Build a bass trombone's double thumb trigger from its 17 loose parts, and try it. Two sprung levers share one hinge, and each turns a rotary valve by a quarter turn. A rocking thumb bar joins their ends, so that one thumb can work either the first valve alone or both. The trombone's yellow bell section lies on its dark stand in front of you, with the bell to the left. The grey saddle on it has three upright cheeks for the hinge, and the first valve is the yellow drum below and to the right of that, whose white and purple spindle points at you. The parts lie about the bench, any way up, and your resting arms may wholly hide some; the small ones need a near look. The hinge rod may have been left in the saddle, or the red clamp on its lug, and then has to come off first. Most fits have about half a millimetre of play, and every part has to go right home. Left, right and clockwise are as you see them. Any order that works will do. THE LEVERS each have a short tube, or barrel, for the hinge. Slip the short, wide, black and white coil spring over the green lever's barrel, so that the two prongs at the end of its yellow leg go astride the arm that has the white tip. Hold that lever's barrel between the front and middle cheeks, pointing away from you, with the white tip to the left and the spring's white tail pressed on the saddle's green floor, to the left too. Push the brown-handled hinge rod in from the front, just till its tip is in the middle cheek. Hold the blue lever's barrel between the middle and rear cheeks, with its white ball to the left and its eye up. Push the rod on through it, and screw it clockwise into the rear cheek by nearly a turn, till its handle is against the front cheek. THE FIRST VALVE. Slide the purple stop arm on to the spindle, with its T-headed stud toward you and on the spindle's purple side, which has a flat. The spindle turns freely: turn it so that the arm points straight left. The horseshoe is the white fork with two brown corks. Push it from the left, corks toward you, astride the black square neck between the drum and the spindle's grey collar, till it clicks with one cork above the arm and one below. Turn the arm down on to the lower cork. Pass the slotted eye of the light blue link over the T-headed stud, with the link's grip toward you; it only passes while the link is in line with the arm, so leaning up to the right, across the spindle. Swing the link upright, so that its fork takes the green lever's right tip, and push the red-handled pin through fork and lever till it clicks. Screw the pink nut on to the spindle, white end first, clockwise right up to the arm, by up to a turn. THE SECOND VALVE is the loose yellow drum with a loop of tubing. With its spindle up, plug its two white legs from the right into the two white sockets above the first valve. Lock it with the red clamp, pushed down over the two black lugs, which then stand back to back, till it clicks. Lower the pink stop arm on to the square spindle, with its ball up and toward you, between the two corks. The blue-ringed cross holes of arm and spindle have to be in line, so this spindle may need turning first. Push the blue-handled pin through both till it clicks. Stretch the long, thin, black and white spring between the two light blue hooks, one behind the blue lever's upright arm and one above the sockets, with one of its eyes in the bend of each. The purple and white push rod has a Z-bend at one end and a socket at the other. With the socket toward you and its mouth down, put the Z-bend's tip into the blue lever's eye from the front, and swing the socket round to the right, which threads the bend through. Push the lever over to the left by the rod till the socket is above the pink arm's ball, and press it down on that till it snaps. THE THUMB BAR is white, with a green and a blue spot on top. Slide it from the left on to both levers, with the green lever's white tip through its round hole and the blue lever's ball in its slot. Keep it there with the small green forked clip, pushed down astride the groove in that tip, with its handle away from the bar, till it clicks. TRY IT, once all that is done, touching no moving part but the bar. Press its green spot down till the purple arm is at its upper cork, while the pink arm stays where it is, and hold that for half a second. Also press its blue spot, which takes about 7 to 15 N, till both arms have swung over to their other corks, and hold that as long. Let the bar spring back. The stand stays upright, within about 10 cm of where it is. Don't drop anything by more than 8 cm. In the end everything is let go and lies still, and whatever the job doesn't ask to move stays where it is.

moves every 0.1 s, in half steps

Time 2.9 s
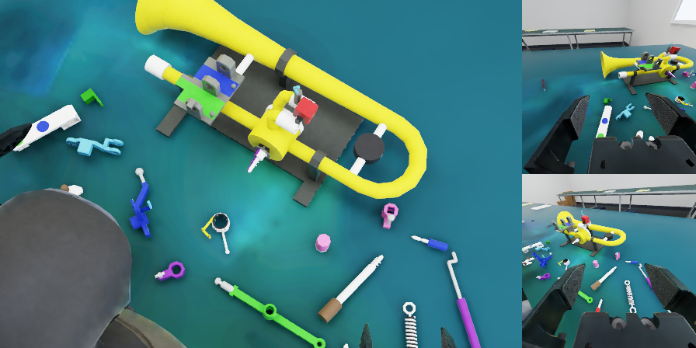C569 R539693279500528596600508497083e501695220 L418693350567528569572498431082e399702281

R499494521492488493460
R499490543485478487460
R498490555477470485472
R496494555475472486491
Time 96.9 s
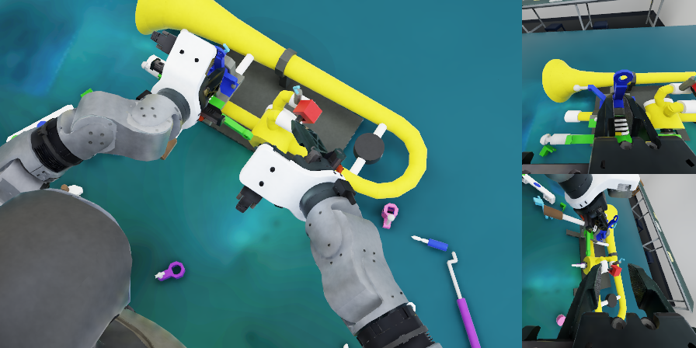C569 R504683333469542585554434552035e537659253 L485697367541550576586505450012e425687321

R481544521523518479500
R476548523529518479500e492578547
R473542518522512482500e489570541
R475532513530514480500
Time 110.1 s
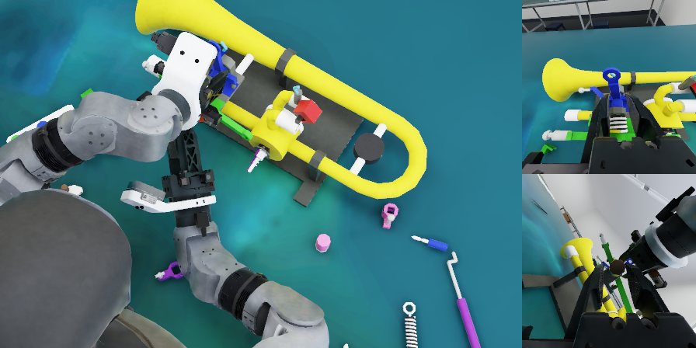C569 R470702347483463591545415473028e508697278 L485697366541550576587504450023e425688321

L491490482
L490498489
L490500489
L488500490
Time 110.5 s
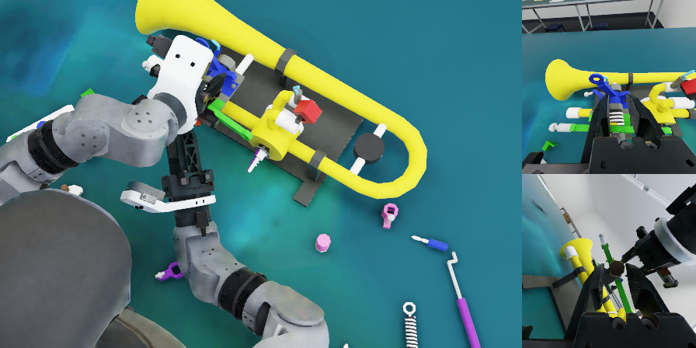C569 R470702347483462591545415473028e508697278 L484695364542550576586504450023e424688321

L488498486
L487498487
L490502489
L493504495
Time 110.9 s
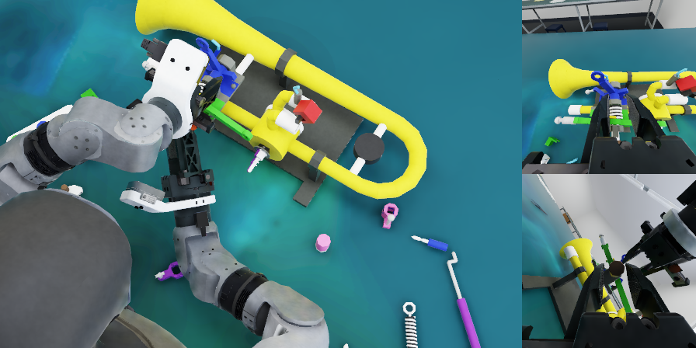C569 R470702347483462591545415473028e508697278 L483694362542550576586504450023e424688321

L495506498
L496508500
L496508500
L496506500
L496506500
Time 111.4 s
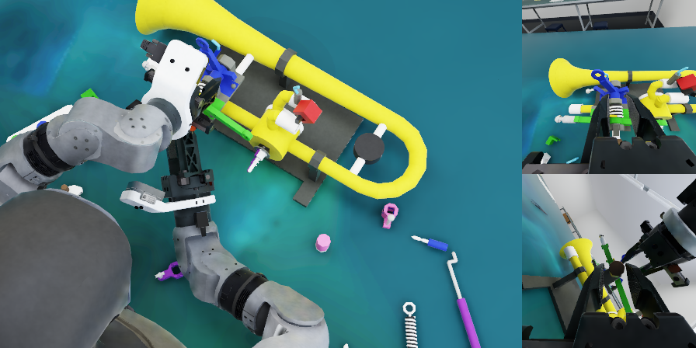C569 R470702347483462591545415473028e508697278 L483694362541550576586504450023e423688321

L497504499
hold
hold
hold
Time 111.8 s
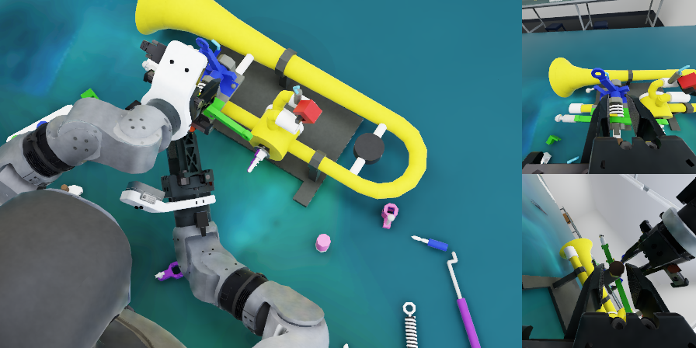C569 R470702347483462591545415473028e508697278 L483694362541551576586504450023e422689320

R504506489 L476500483504504494512
R504510478 L453502463507506487512
R504514469 L442494451508508480506
R504510478 L466482463509506482500
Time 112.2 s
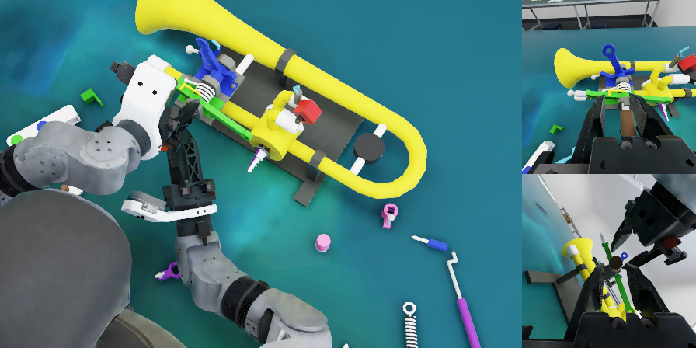C569 R471703344483462591545415473028e509698275 L474697356546548575585501448034e413692315

R509514469 L480472465509496473500
R514518457 L488474459506488463500
R538516452492498506500 L498476465502482463500
R558506460487496511500 L510472479502480468500
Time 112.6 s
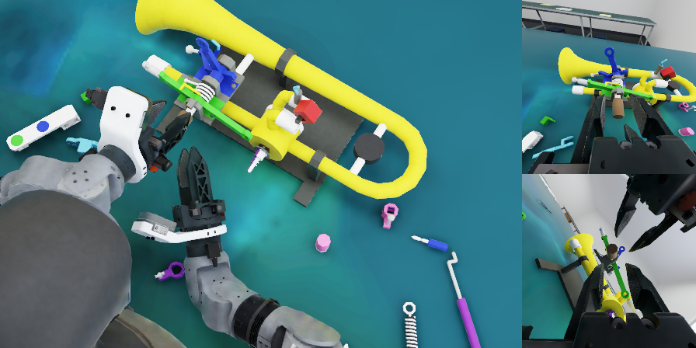C569 R476705337483464592545415475028e514698271 L472693349549537579587486453034e410698308

R568500461486494516500 L517478485500482473500
R542502477487496515500 L513490489498488483500
R546502477487496515500 L513494489496488484500
R559504475484496517500 L518494487496486479500
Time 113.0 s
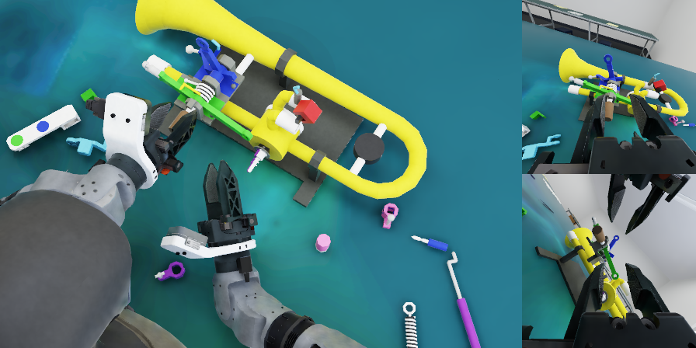C569 R486705332482468593552416482028e523694265 L475690347546532583589474461034e416702305

R576506469481496516500 L522490482496484475500
R549504478487496515500e527478460 L513496489496488484500
R549504478487498515500e522478460 L512498487498492483500
R561502474486498516500 L515500486496496479500e522520460
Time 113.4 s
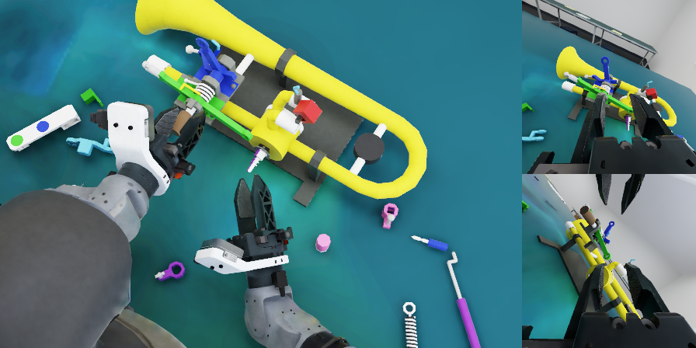C569 R496705328482475595558419490028e529688258 L477689346543528586587463468034e421705301

R579500470483496515500 L521496480497496472500e526522453
R554502478487498515500 L514494488499498480500
R555504477487498515500 L512494487501500479500
R567506473485500514500 L516498483501504475500
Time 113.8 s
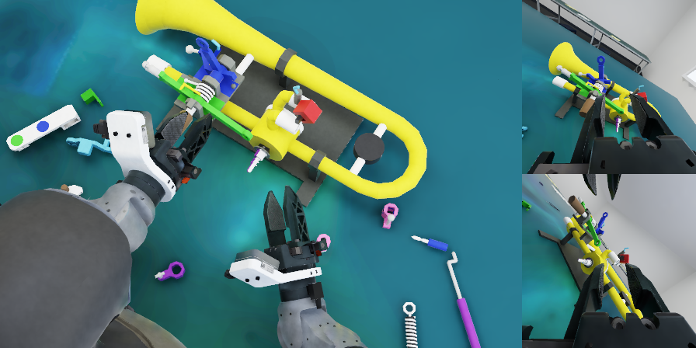C569 R506705323480480596564423497028e533682253 L479688344545522587582451470034e423707296

R584506467480500514500 L517498480501506470500
R560506477487500513500 L514496484501506479500
R534506487491502509500 L515494481502508472500
R518508496496504504500 L517496476502512463500
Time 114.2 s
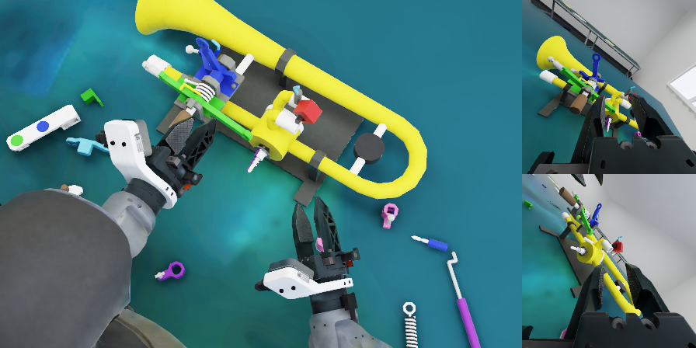C569 R513704320479484597568427503028e535677250 L480688343549516586574441468034e422709291

R516508496496506500500 L514500475502516454500
R516508496496506500500 L512496474503520452500
R516508496496506500500 L501500475500524455500
R516508496496506500500 L495504476498526456500
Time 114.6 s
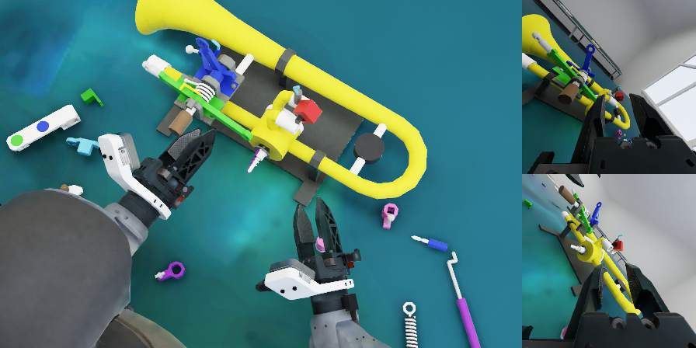C569 R514705320480485597568427503028e535677250 L481689339561499579550423460034e415709282

R513506498 L485510479495530458500
R508502498 L475514481492534462500
R504502498 L467518483490536462500
Re498506492 L465518484487534462500
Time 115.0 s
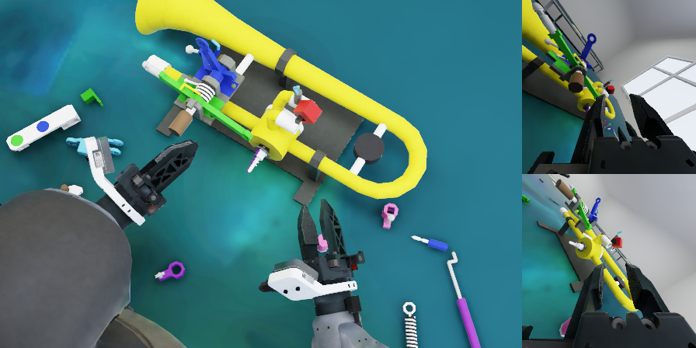C569 R515706319482487597568427503028e535677250 L476692336575487565524414455034e404705279

L462522488479524462500
R499496503 L462524492470518463500
R497494504 L471524496464506469500
L478522500460498473500
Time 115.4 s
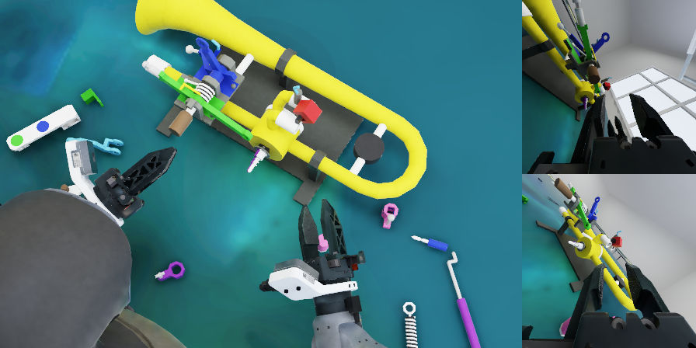C569 R516706320482486597569427502028e535677249 L470697336577483562504405469034e399702277

L483520502455490478500
L487518500455486482500e521508456
L489516501454482485500e528510453
L490516503457484486500
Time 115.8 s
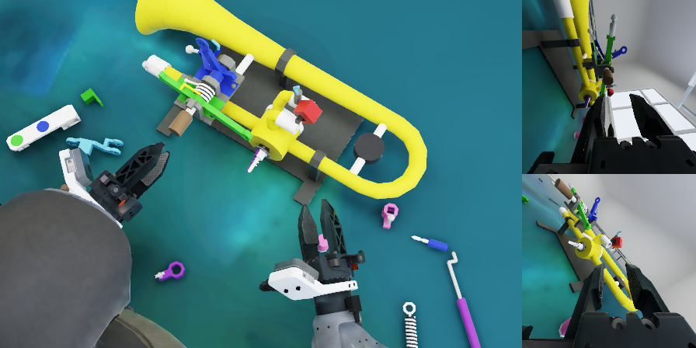C569 R515705320482486597568427503028e535677249 L467700338568493573495400494034e403703271

L495514503458484488500
L493516504457482486500
L502510504470486486500
L510508502485490487500e538510479
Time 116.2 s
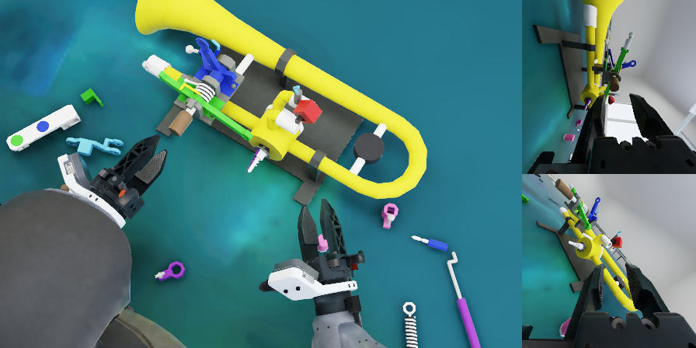C569 R515705320482486597568427503028e535677249 L466702340560503580487402513034e408705268

L513506503492494488500e538510481
L513506503496496491500
L513504500497496495500
L516502501498496492500
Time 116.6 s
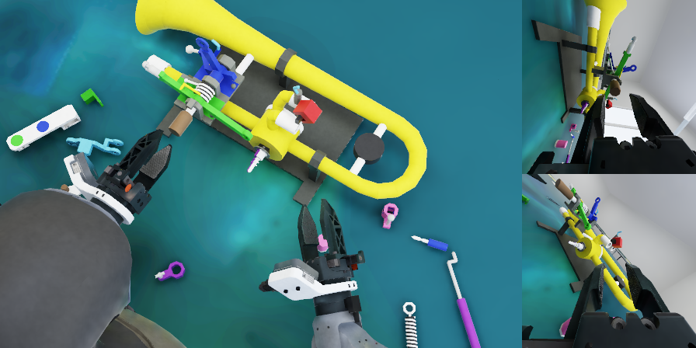C569 R515705320482486597568427503028e535677249 L466702342556501583481403514034e413706266

L513500500498496492500
L511502495
L509502491
L510500488
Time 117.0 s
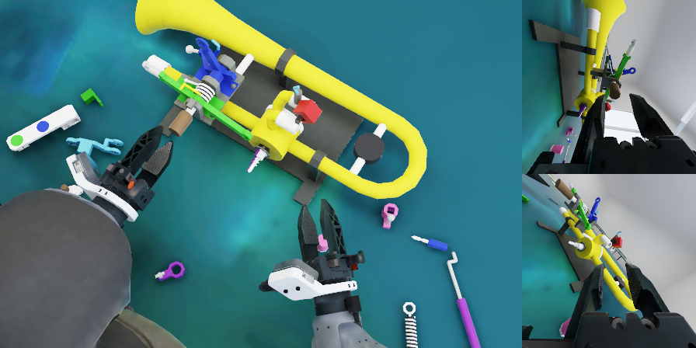C569 R515705320482486597568427503028e535677249 L467702343554500584479403513034e414707267

L510500488
L508500489
L505500493
L504498496
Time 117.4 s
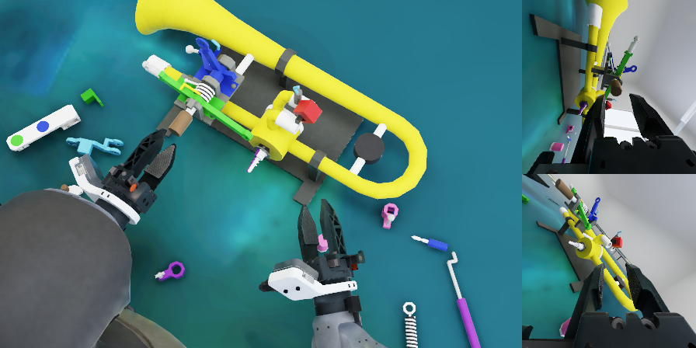C569 R515705320482486597568427503028e535677249 L468703342554500584479403514034e415707266

hold
hold
hold
hold
L507500510
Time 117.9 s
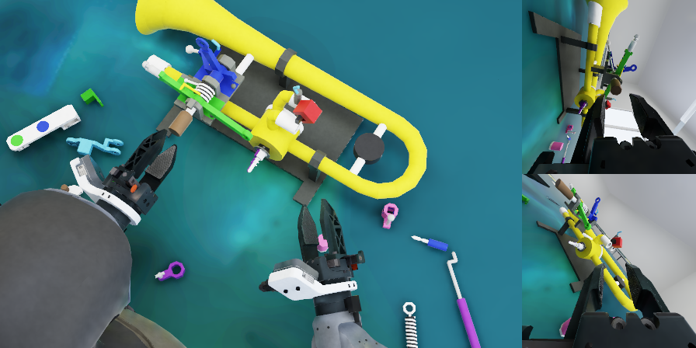C569 R515705320482486597568427503028e535677249 L468702342555500584478403514034e415707266

L513500518
L515502521
L512504519
L506504513
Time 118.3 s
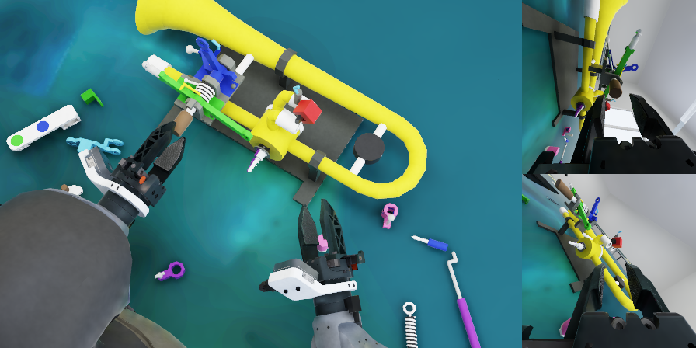C569 R515705320482486597568427503028e535677249 L471702345555500583478404514034e418708269

L506504513e521504498
L507504514e524504499
L512502514
L512502514
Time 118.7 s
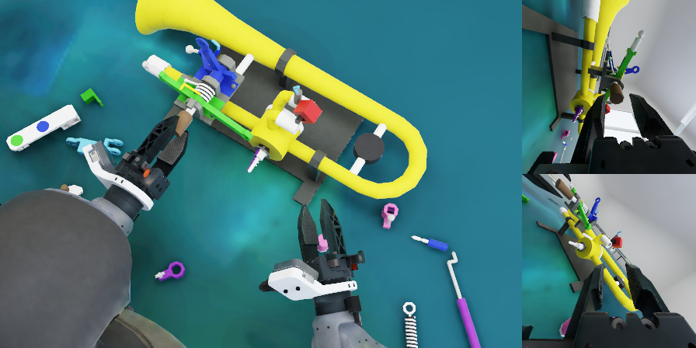C569 R515705320482486597568427503028e535677249 L472702347554500584478404514034e421709269

L509502509
L504502504
L503502501500502500466
L503500501502502499466
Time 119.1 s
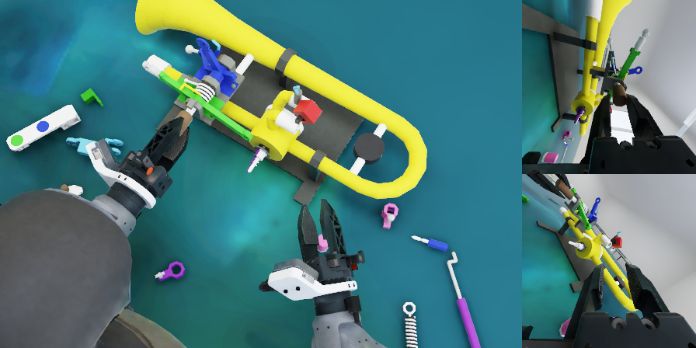C569 R515705320482486597568427503028e535677249 L472703348555501584479403515019e421709270

L503496501501500497481
L503494501501500497483
L503494501501500497483
L501494502502500499483
L501494502
L501496502
L503496501
L503496501
L501496502
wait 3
L500496500524500535490
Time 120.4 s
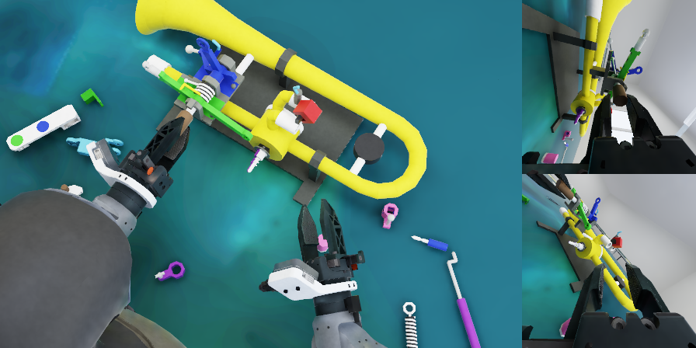C569 R515705320482486597568427503028e535677249 L472703348555501584481403514019e421709271

L500496500549500572490
L500496500558498585490
L499496503555498578490
L501494502541498560490
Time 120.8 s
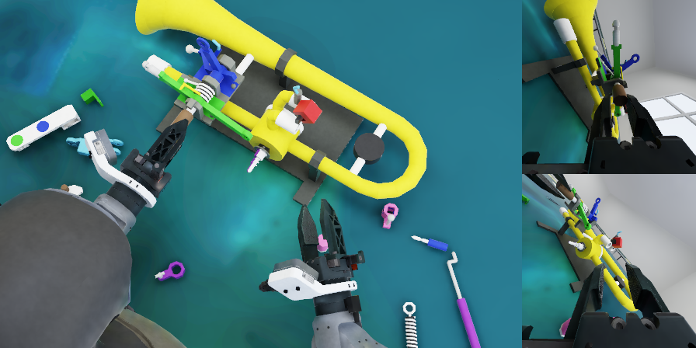C569 R515705320482486597568427503028e535677249 L472703348555502583526405485018e417709275

L503494501530500547490
L504496503540498563490
L504496503556500584490e480496523
L503496501560500589490e480496523
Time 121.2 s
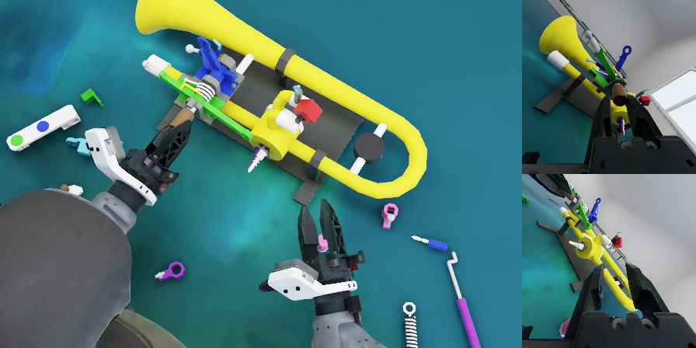C569 R515705320482486597568427503028e535677249 L473702349555503584555424466018e414708278

L500496500554500580490
L502496499541500560490
L503496501531500545490
L503496501542500562490
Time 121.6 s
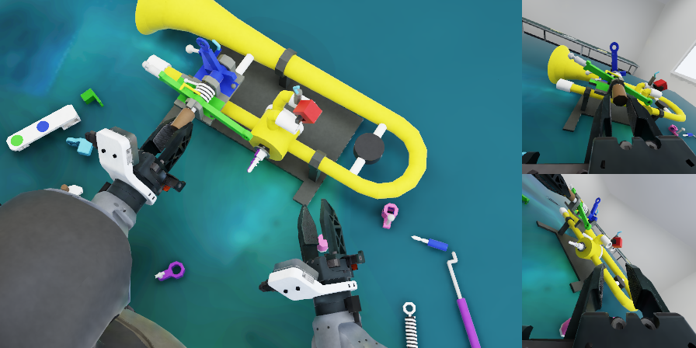C569 R515705320482486597568427503028e535677249 L473702349554503584580468450018e410707283

L503496501556500584490
L502496499557500588490
L501496497552500577490
L501498497540500558490e492492520
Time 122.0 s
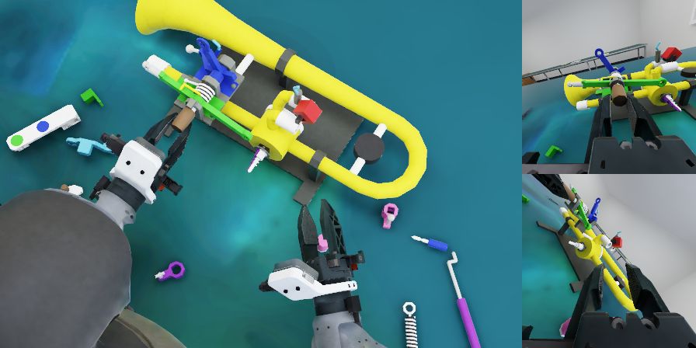C569 R515705320482486597568427503028e535677249 L473702349553503585582526448019e406704290

L501498497531500545490e499496512
L503498501539500561490
L504498504553502583490
L504500503548502574490
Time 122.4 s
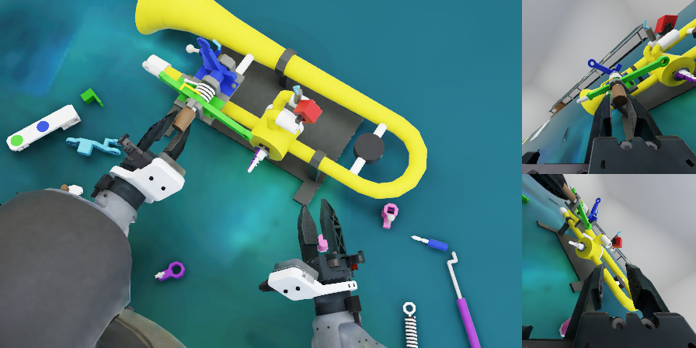C569 R515705320482486597568427503028e535677249 L474702349552503585562568460019e406702297

L502502499533502553490
L500502496540500563490
L500500496553502583490
L499500494547502575490
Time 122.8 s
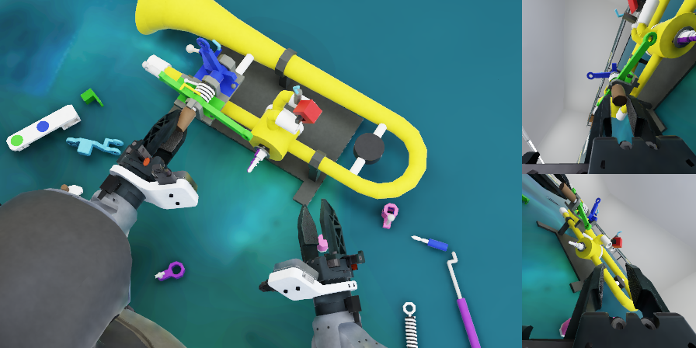C569 R515705320482486597568427503028e535677249 L474702349552502585525595482018e408698305

L499502494532500551490
L498502496524500535490
L500502500523500533490
L501502502523502533490e513490518
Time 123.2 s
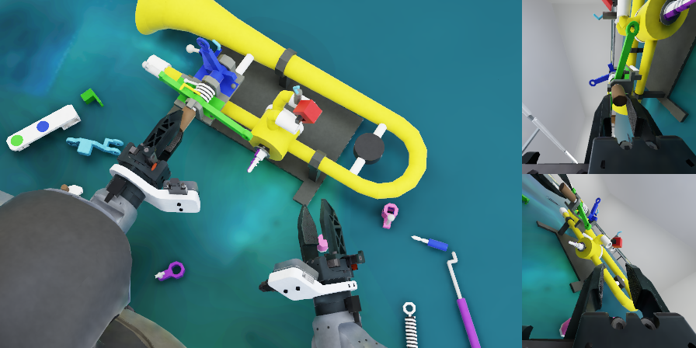C569 R515705320482486597568427503028e535677249 L474702349551502586500600497019e411694312

L504504503521502534490e515490517
L504500503515502521490
L504500503508500512490
hold
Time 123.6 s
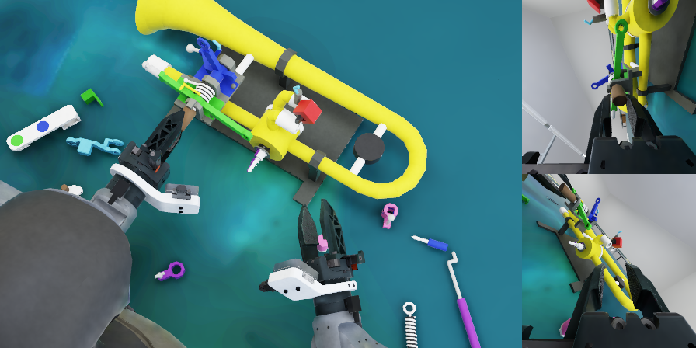C569 R515705320482486597568427503028e535677249 L474702349552502586488599505019e413693314

hold
L500500500
hold
hold
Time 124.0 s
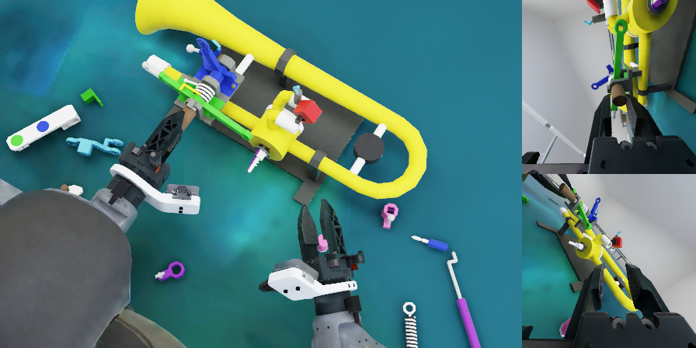C569 R515705320482486597568427503028e535677249 L474702349551502586487599506019e413693314

hold
hold
hold
hold
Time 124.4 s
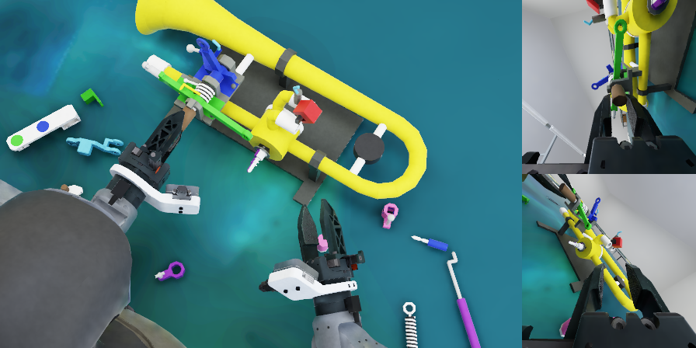C569 R515705320482486597568427503028e535677249 L474702349551502586487599506019e413693314

hold
hold
L500500500498500501514
L500500500498500501512
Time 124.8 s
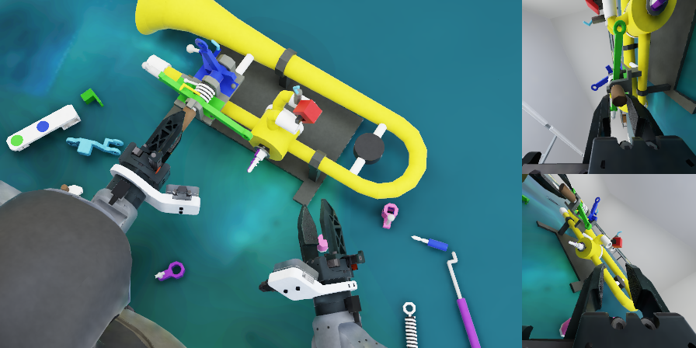C569 R515705320482486597568427503028e535677249 L475703348553503585487599504025e413693314

L500498500499500498508
L493490508504496498500
L493492508504496498500
L494496505
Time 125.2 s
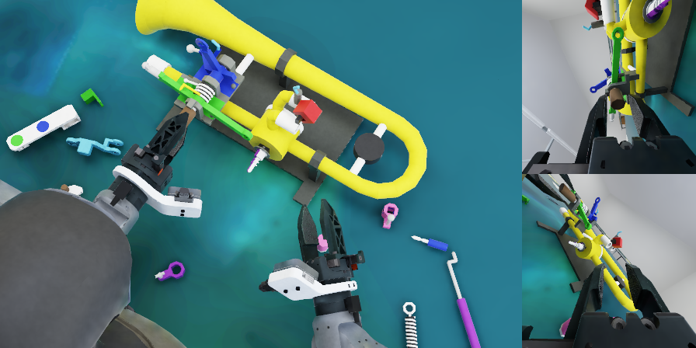C569 R515705320482486597568427503028e535677249 L475703348553504585487599504029e412694313

L496496504479498462500
L496498502455498424500
L502490504448498410500
L504490509453500419500
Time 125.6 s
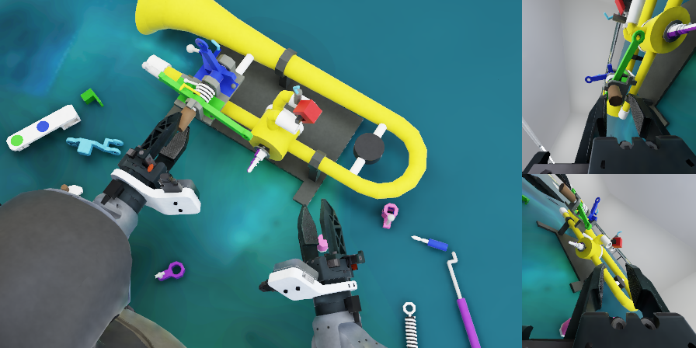C569 R515705320482486597568427503028e535677249 L474703348552503585526594480029e408700303

L504492507463500440500
L504492503471502452500
L504494500461502435500
L504496498446502411500
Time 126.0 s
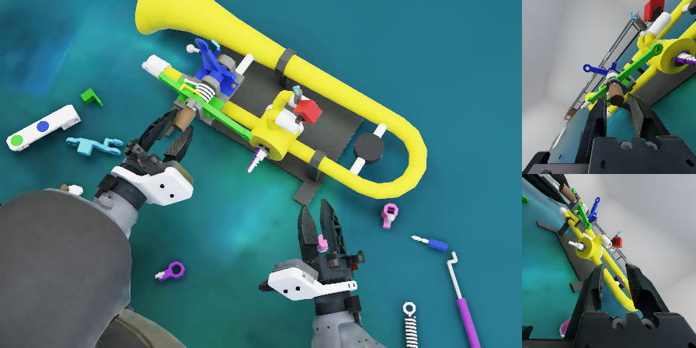C569 R515705320482486597568427503028e535677249 L474703349552505585558571461029e407703295

L504494500453502419500
L504492500466504441500
L505494497460502433500e521518453
L506498495444502411500e536522437
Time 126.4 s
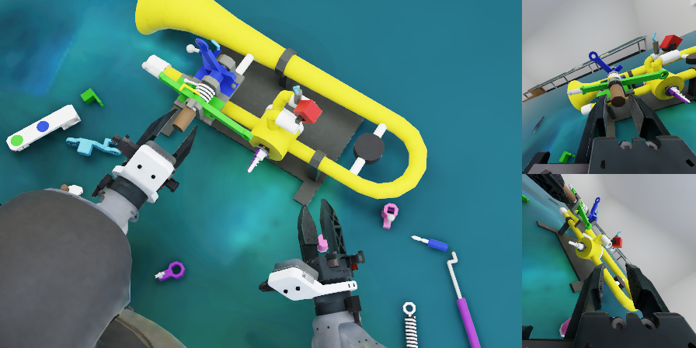C569 R515705320482486597568427503028e535677249 L475703349553505585581528448029e410707287

L503498496443500408500
L500494500452500417500
L504494496463504436500
L507494492472506449500
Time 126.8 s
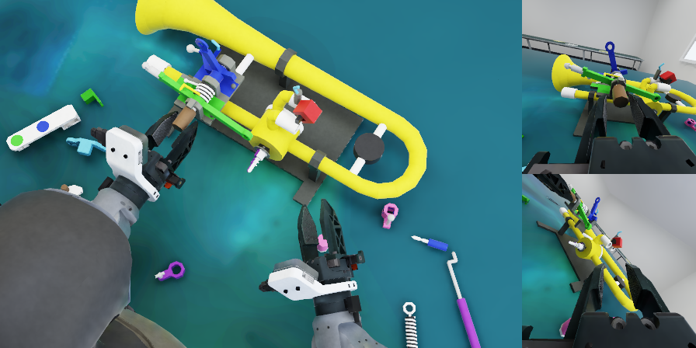C569 R515705320482486597568427503029e535677249 L474702350553504585583476449029e416709278

L507496492460506433500
L509498491444504410500
L507496492450502418500
L507494492465504439500
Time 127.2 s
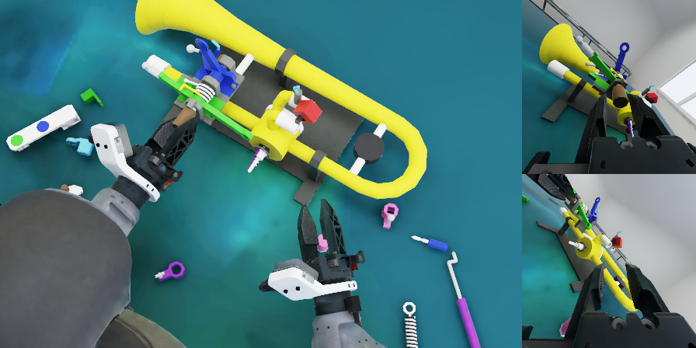C569 R515705320482486597568427503029e535677249 L474703350554503584562432462029e421709274

L507494492483504466471
L509496491491504482471e512500487
L509498491498504492482
L509498491499504494482
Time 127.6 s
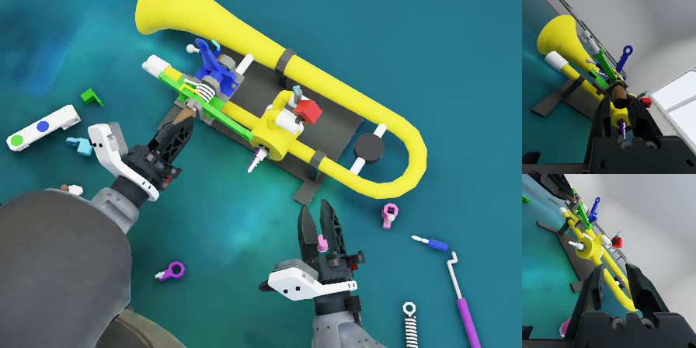C569 R515705320482486597568427503029e535677249 L473702350555502584555424466019e423709273

L509496491498504496482
L509496491
L507498492
L505498493
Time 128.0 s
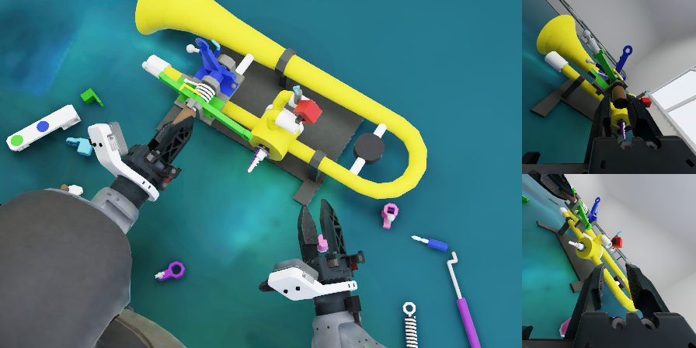C569 R515705320482486597568427503029e535677249 L473702350555502584555424466019e422709273

L505498493
L505498493
L505498493
L505498493
L505498493
L505498493524502535490
L507498496549502572490
L510498497558502585490
L512498501552502577490
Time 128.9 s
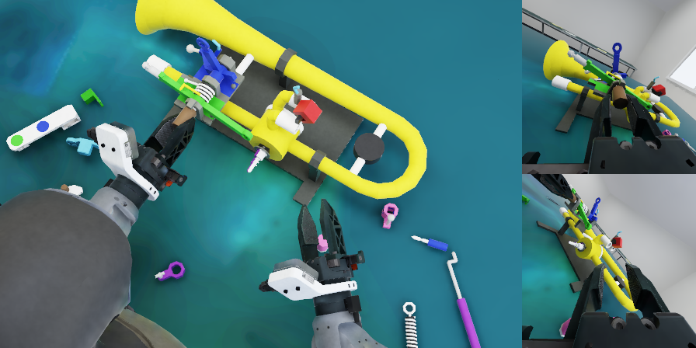C569 R515705320482486597568427503029e535677249 L474702350554502584578460451019e418709277

L511500504539502559490
L510500502528502546490
L508502498539502563490
L505502493553504588490
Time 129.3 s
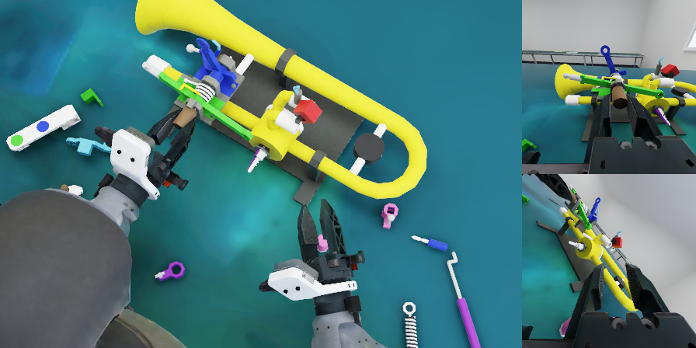C569 R515705320482486597568427503029e535677249 L474702350554502584584503446019e414708282

L504502491556504590490e473488536
L504502491549502580490e481490530
L503502496537500560490
L503502501528500546490
